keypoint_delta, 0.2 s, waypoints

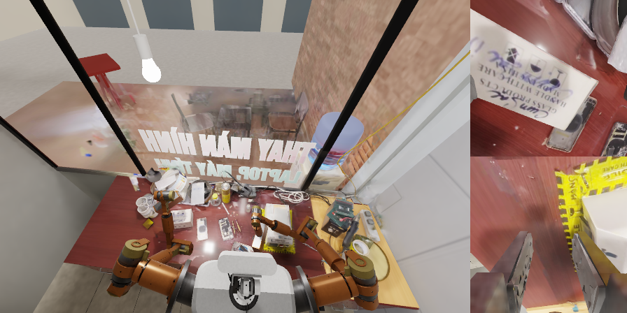R 185 1173 334, 24 97 -10, 36 0 93, 22. L -390 1103 549, 4 97 26, 80 -18 57, 84. Camera 1312, 1 74 67, 100 -1 0

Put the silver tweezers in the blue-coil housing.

R544472504496500496501500504 L500500500497500498504499503
